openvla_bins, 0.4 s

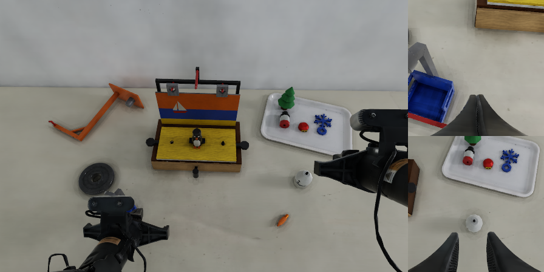R 255 44 451, 2 -8 100, 100 2 -2, 25. L -147 175 564, 6 -17 98, 100 1 -6, 0. Camera 628, 0 -58 -81

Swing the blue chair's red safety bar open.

128 128 128 128 128 128 64 124 128 133 129 124 130 0
